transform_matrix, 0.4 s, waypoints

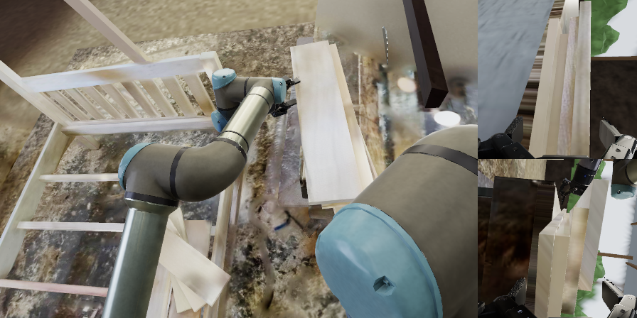R 352 -151 36, 97 -24 -8, 11 9 99, 87. L 841 -91 43, 39 -89 -22, 8 -21 97, 87. Camera 13 11 861, 58 13 -80, -10 -97 -23
right matrix: 0.231 0.106 0.967 0.352 0.967 0.086 -0.240 -0.151 -0.109 0.991 -0.083 0.036; gripper: 0.087
left matrix: 0.915 0.080 0.394 0.841 0.402 -0.209 -0.891 -0.091 0.011 0.975 -0.223 0.043; gripper: 0.087

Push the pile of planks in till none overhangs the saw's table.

right matrix: 0.201 0.203 0.958 0.349 0.958 0.162 -0.236 -0.152 -0.203 0.966 -0.162 0.033; gripper: 0.088
left matrix: 0.923 0.132 0.363 0.817 0.386 -0.327 -0.863 -0.097 0.005 0.936 -0.352 0.041; gripper: 0.088
